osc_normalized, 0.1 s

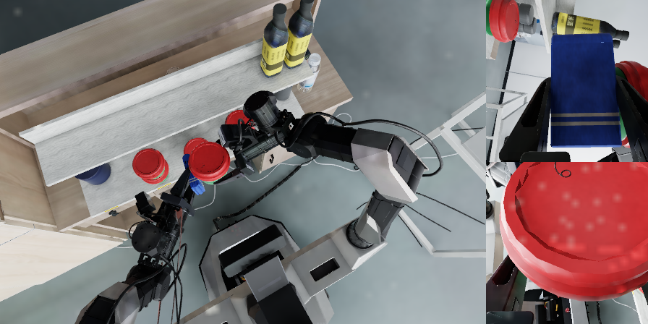R 308 -24 409, 8 92 -38, 97 -15 -17, 75. L 317 39 385, 67 -74 -7, 19 7 98, 50. Camera 99 14 1117, 25 -14 -96, -48 -88 0

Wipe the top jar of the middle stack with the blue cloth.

[0.000, 0.000, 0.000, 0.000, 0.000, 0.000, -0.09, -0.028, -0.010, 0.000, 0.031, -0.005, 0.162, 0.39]
